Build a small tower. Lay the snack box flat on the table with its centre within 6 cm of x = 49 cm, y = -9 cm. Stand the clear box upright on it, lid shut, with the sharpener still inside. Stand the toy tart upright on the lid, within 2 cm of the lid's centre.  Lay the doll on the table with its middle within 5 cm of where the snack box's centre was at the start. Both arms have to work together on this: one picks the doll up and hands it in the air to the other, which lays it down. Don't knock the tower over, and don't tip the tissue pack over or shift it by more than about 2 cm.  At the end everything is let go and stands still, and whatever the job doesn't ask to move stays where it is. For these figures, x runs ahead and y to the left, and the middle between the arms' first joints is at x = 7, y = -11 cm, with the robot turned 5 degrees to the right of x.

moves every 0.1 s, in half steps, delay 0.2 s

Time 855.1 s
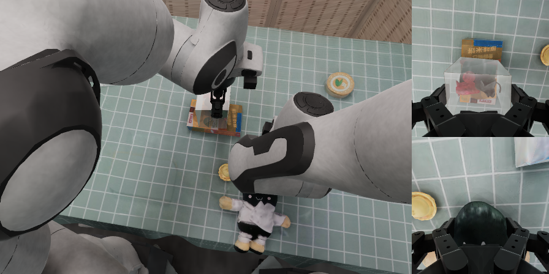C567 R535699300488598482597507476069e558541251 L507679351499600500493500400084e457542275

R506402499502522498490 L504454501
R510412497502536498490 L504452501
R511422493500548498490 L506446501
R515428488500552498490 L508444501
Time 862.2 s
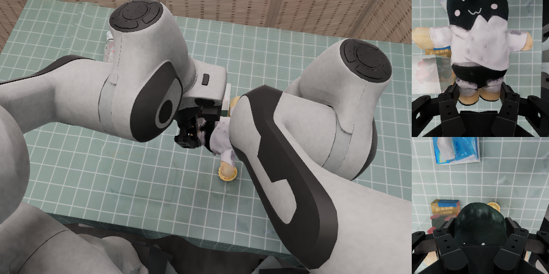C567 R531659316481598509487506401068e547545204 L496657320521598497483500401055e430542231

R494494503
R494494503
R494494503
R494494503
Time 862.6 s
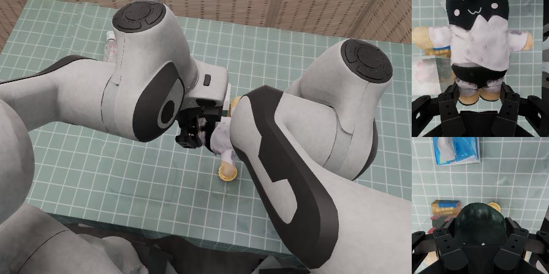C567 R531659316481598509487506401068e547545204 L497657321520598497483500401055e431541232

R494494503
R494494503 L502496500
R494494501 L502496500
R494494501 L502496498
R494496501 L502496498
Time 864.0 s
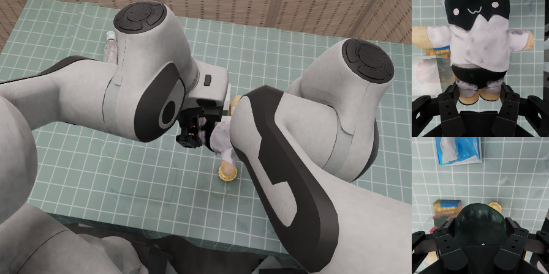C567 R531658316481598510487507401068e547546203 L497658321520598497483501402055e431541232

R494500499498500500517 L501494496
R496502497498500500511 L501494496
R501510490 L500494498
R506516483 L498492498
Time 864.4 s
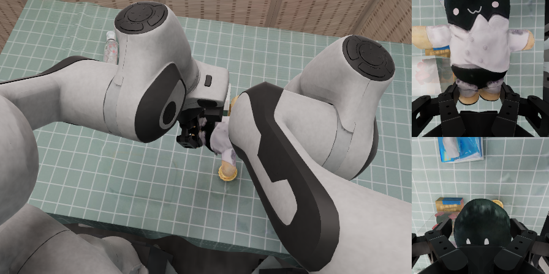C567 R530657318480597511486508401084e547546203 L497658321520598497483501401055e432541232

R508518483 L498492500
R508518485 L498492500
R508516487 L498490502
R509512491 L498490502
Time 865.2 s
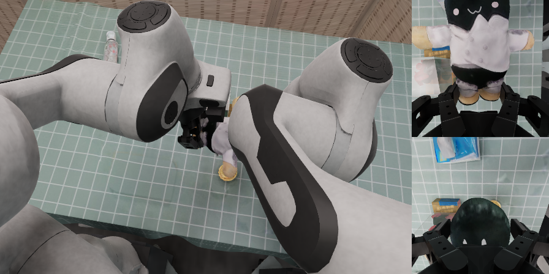C567 R530658316480598509486507401085e547546203 L497657320520598496483500401055e431541232

L429502513500502500490
L405508518502506502490
L400512518504508501490
L395518513504516503490
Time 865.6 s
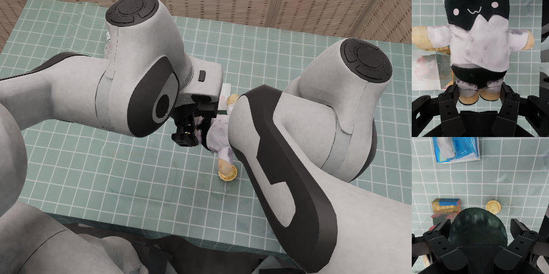C567 R530658316480598509486506401085e547546203 L493656322521598495485499401055e430542231

L397524511505524505490
L394526509505530507490
L422522504503526508490
R492502501500498500500 L422524506503526508490
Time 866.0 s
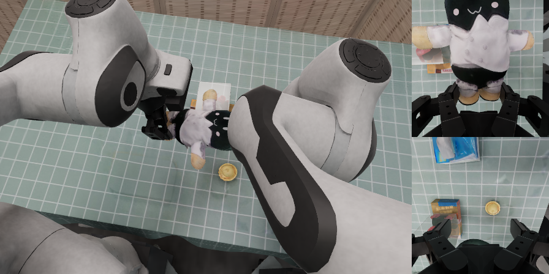C567 R530659316481598509487506401085e547545203 L479657325520598495480499402055e429542228

R486508498500496498500e490502503 L418528506503528508490
R477512497e489500505 L404532510503530508490
R480510498 L424530507501524506490
R472516501500496498500 L424540507501526508490
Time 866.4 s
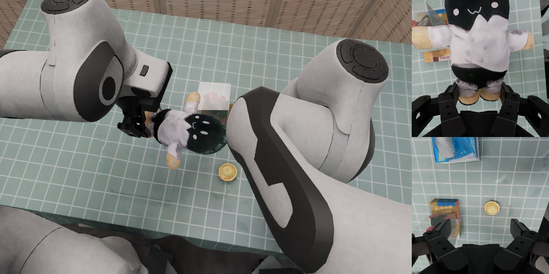C567 R530659315481598508488506401085e547545203 L468659327517598495471500404055e429542228

R464522500500496498500 L422550508501530510490
R454532500498496496500 L412560509501534510490
R462524501 L431552511501526508490
R458536501498498498482 L440568507503528510490
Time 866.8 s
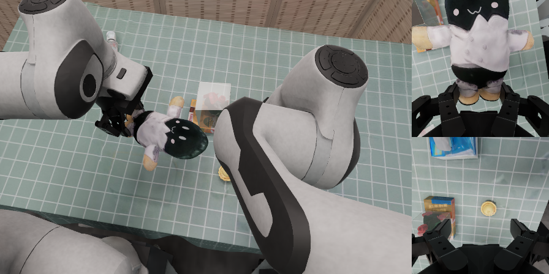C567 R526662313485599507494506400085e546545204 L457662328514599494461500408055e430542230

R456548501498496496482 L450584506503534510490
R454558500495494495486 L454594504503538512490
R455572497493492495495 L459604497503536510490
R464576502493492495500 L465602496501532510490
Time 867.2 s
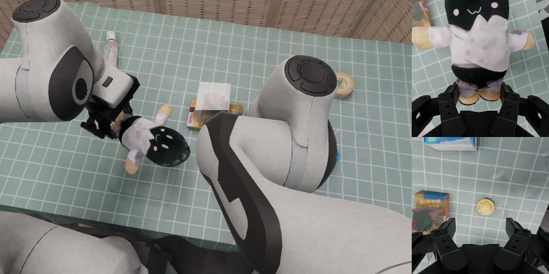C567 R521668312488599506499505400070e545544210 L450669329511599493451499413055e431540236

R470574506493494495500 L473592495501530510490
R477566507494496497500 L481580496501524508490
R479556509494498499500 L488566498503518506490
R483546510 L492556499502514504490
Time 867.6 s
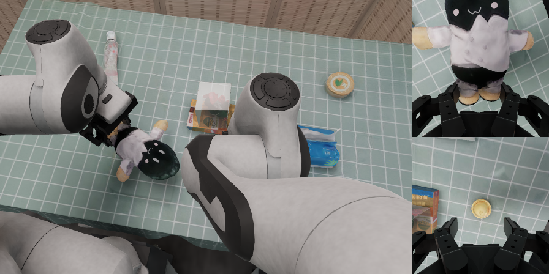C567 R517678310493600503506503400067e545541222 L445680329507599492441497419055e434538247

R485536510496502502500 L494548499502512502490
R489528507 L496540499502510502490
R491520507496504502500 L496536499502508502490
R493518507 L498536498502508500490
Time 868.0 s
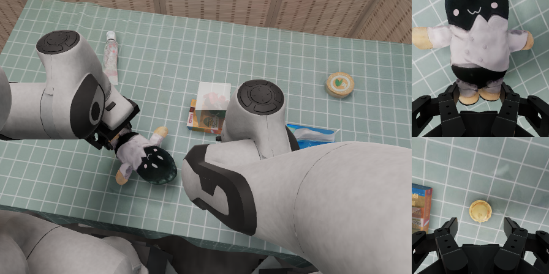C567 R515685310495600501510501401067e547540234 L444686329505600492439496421055e436538255

R495516507498504500500 L498536498502508500490
R495516507 L498538498502508500490
R495514505 L496534499502508502490
R497508504498506502500 L496530499502508502490
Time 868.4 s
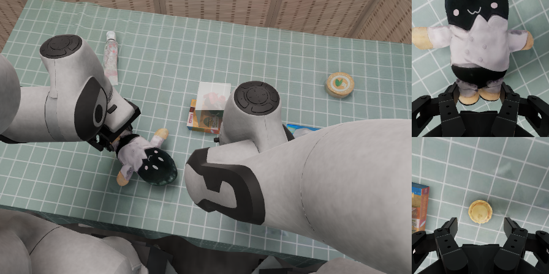C567 R515688310496600500511500401067e549540240 L445689329505600491439496421055e437538259

R497504506498506502500 L496524499502508502490
R499502506500506500500 L496520500504508500490
R499500506500506500500 L496516500504508500490
R501500506500508500500 L496516500504508500490
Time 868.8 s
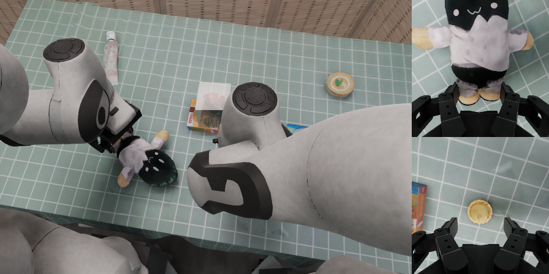C567 R514689310495600499512500401067e551540243 L445691329504600491439496421055e438538262

R500500504500506502500 L498514496502506502490
R502500504 L499512494
L499506494
L500502498
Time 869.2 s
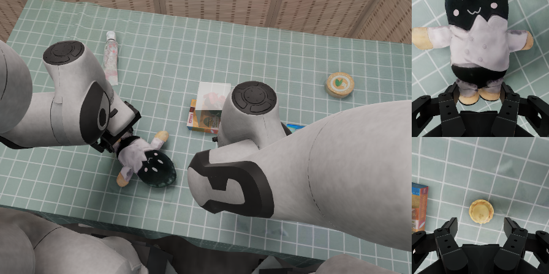C567 R514689311495600499510500400067e551540244 L444692329504600493437497423055e439539264

hold
hold
R500518498
R501534496
R501534494
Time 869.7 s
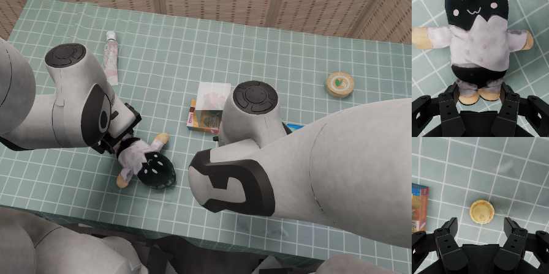C567 R514689311495600500509500400067e552540245 L444693329504600493436497423055e439539265

R499542488497500504500
R499542488495500505500
R499542490
R495534491
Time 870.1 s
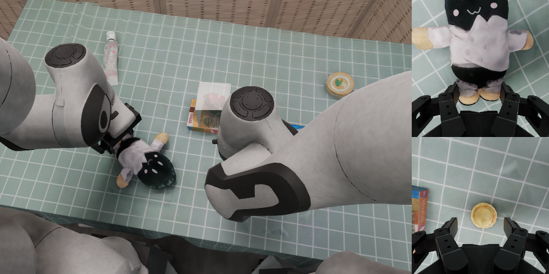C567 R515693312496600501509502400067e558541254 L444693329504600493436497423055e439539265

R493526493
R494522499
R496520502
R498518502
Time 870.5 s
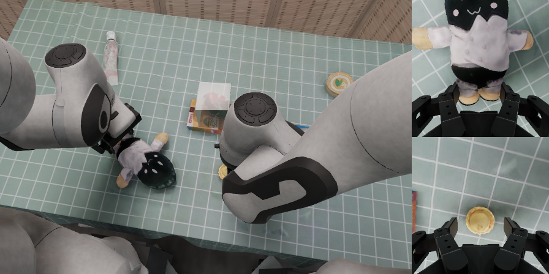C567 R515698310494600499508500400067e563544262 L444693329504600493436497423055e439539265

R498518502
R498518502
R500514504
R500510504
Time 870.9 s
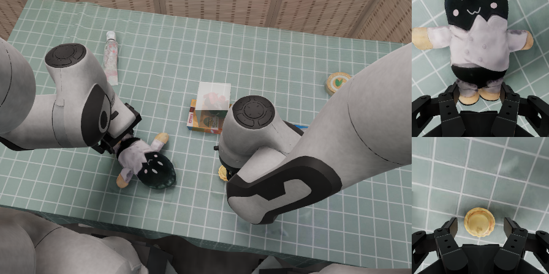C567 R515700310495600499508500400067e564545266 L444693329504600493436497423055e439539265

R500506504
R501504506
R501502506
R501502506
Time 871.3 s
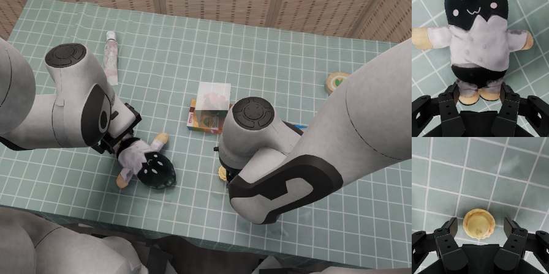C567 R514701310494600499508499400067e564546268 L444693329504600493436497424055e439539265

hold
hold
hold
hold
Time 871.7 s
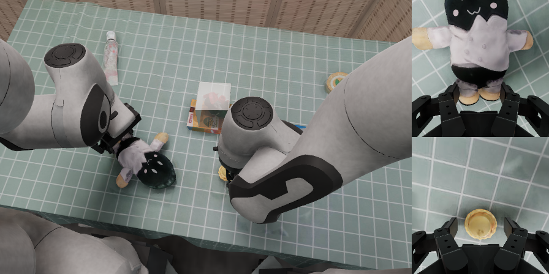C567 R514701311495600499509500400067e563546268 L444693329504600493436497423055e439539264

hold
R502500500500500500460 L502500500500500500530
R502500498500500500460 L502500500500500500530
R500500498500500500460 L500500498500500500530
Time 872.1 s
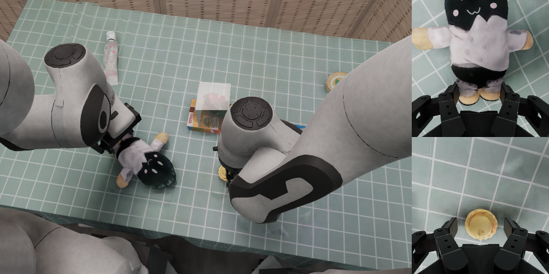C567 R514701311495600499509500400065e563546268 L444693329504600493436497423055e439539264

R500500498500500500460 L500500498500500500523
R500500498500500500460 L500500498498500500515
R502500498500500500460 L500500500498500500507
R502500498500500500460
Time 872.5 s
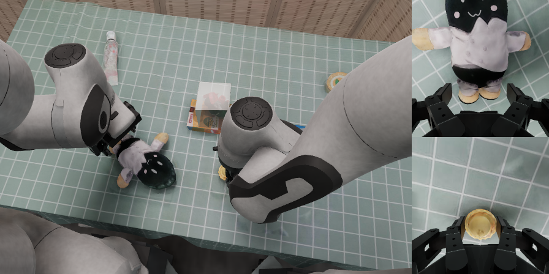C567 R514701311495600500509500400044e563546268 L444693329504600493436497423082e439539264

R502500498500500500460
hold
hold
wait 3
R502480498 L499480504
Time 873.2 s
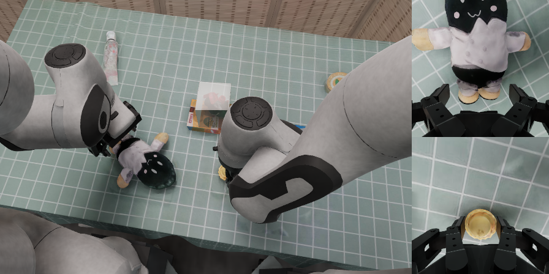C567 R514701311495600500509500400044e563546268 L444693328504600493436497423085e439539264

R502462498 L497458506
R504424500 L492418515
R514392502 L487386522
R526364501503496490490e339468206 L478360535
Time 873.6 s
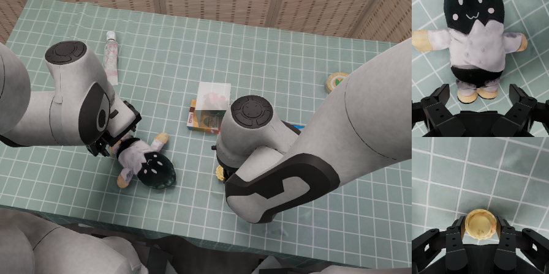C567 R512699310492600498508499400043e563545265 L444691328503600491435495424085e438539261

R534342496504496487490e332488170 L469348542506498497500
R523360493507494489490e355500208 L478388531506498497500
R503344496511492495490e382520216 L476402531
R492338499514490496490 L474412531
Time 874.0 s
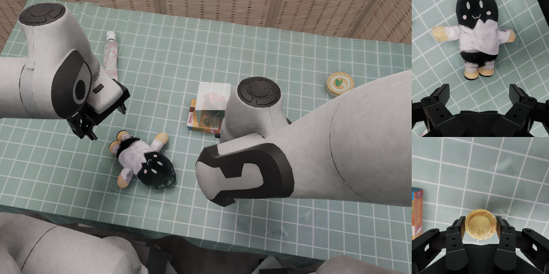C567 R515689311493600494505494400043e555541247 L440672333503600491436495423085e433539245

R498368498514492496490 L475426529
R503400496508494499490 L478436531
R505442493 L486462520
R503470492 L493482511500506498500
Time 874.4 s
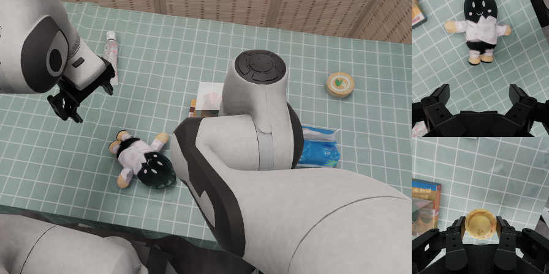C567 R514669312496600499507499400043e543543218 L436659338504600493438497422085e432540236

R497486490 L499496504500506498500
R493492489497496504490 L500502502500508498500
R493494489499496504490 L500502502500508498500
R493492493 L500502502500508498500
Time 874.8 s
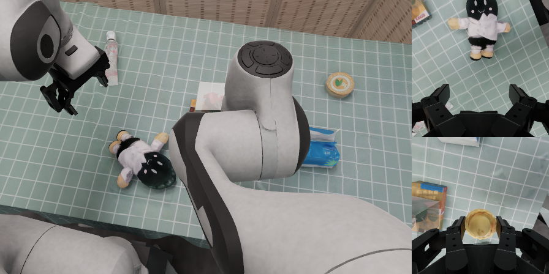C567 R515665312497600500508501400043e542545210 L435655339503600493438497421085e431540235

R495492495 L500502502500506498500
R498494496
hold
hold
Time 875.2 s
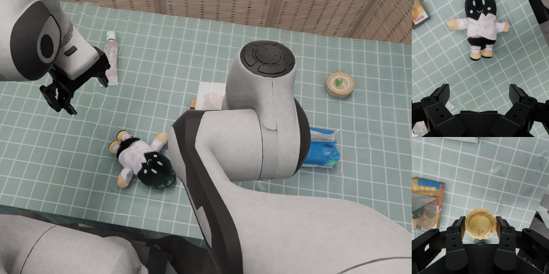C567 R514664311495600499509500400043e542545209 L435655339503600493436497423085e431540235

hold
R504504500
R502504500
R502504500
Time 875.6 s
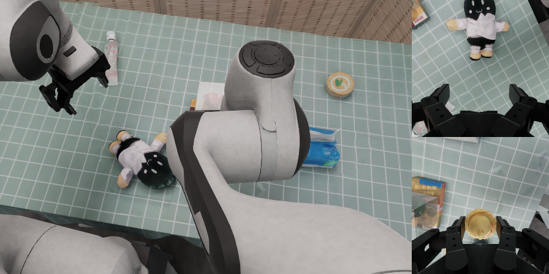C567 R514663311495600500509501400043e541546208 L435655339503600493435497424085e431540235

hold
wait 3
R494498519
R491494537
R484490566
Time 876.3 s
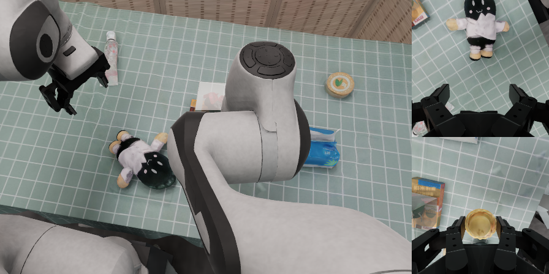C567 R514664310495600500509500400043e541545208 L435655339504600493436497423085e431540236

R479490591
R475494592
R470498598
R464502603
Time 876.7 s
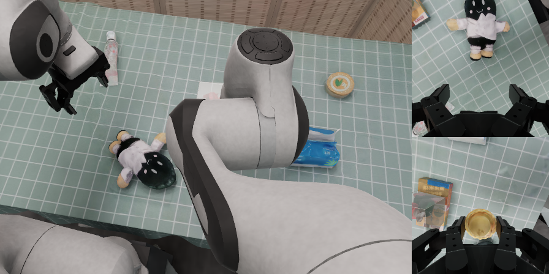C567 R514662317496600501510501400043e541544213 L435655339504600493436497423085e432540236

R461502608
R457502612
R454502615497502506490
R451500609497502508490
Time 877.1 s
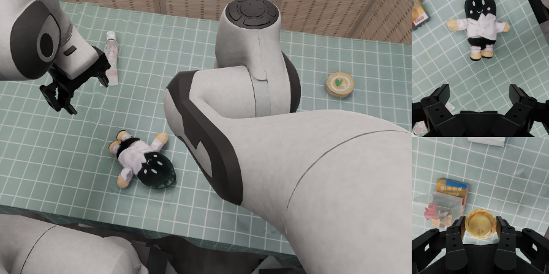C567 R512661329498600500510501401043e543542229 L435655339504600493436497423085e431540236

R448504601498504512490
R449506589498504518490
R451510577498504518490e609532636
R460510555498504516490
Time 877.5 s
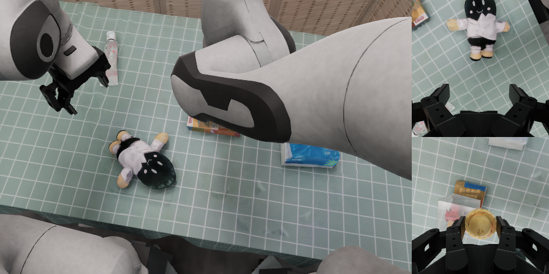C567 R510662342503600500511500401043e555541249 L435655339504600493436497423085e431540236

R467516540499504510490
R472518532501502506490
R475516527
R479514527
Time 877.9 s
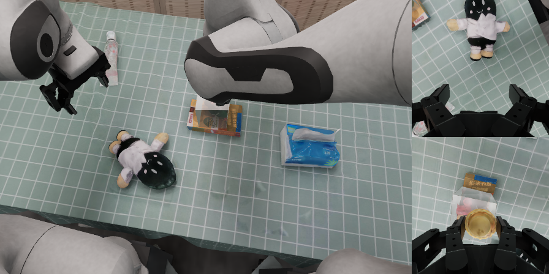C567 R507664348497600498510498401043e566544262 L435655339504600493436497423085e431540236

R481514527504504503490
R483514526504504503490
R485516524504504503490
R485516524504502503490
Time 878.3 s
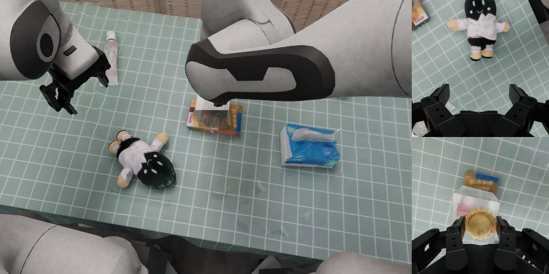C567 R506667349497600497510498401043e568545266 L435655339504600493436497423085e431540236

R485512524504502503490
R485506524505502505490
R483502522505504505490
R485500522506504503490
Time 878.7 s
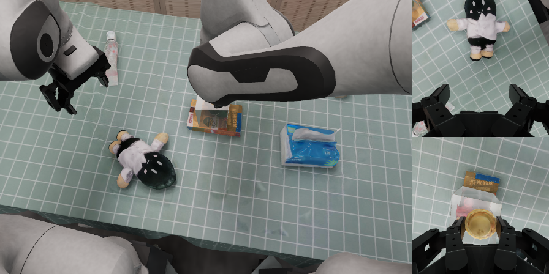C567 R506669349497600497510497401043e569546268 L435655339504600493436497423085e431540236

R485498522506502503490
R487498522506502503490
R488500518
R492500513
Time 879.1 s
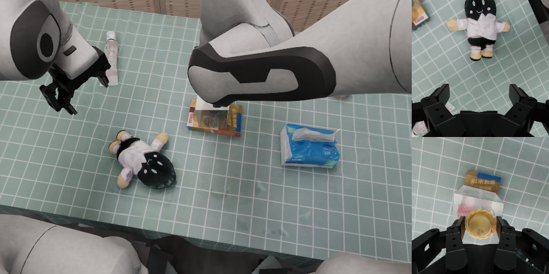C567 R506669350496600498510499400043e569547269 L435655339504600493436497423085e431540236

R495502507
hold
hold
hold
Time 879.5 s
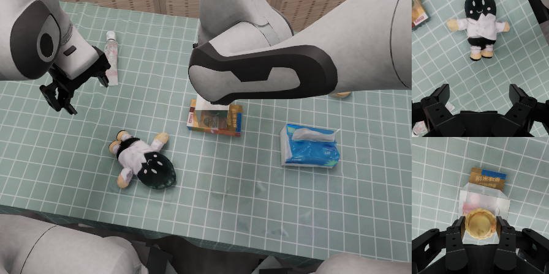C567 R504669352495600500509500400043e570547270 L435655340504600493436497423085e431540236

hold
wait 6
R504498500500500500522
R504498500500500500522
R504498500500500500522
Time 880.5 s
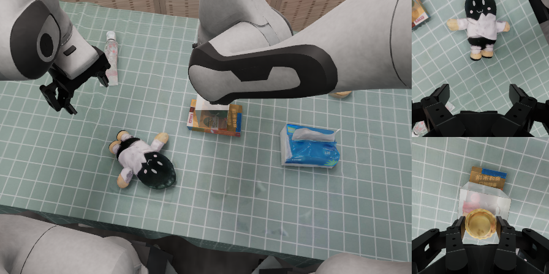C567 R504669352495600499509500400043e570548271 L435655340504600493436497423085e431540236

R504498500500500500515
R504498500500500500507
hold
hold
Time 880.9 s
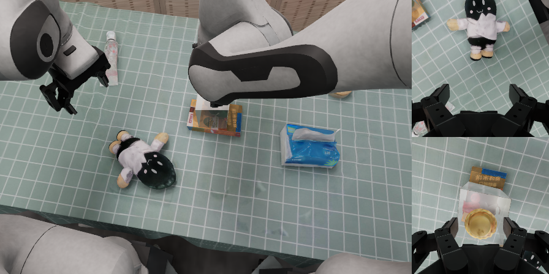C567 R504669352495600499509500400065e570548271 L435655340504600493436497423085e431540236

hold
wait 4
R498480496
R498460496
R503420494500500498519
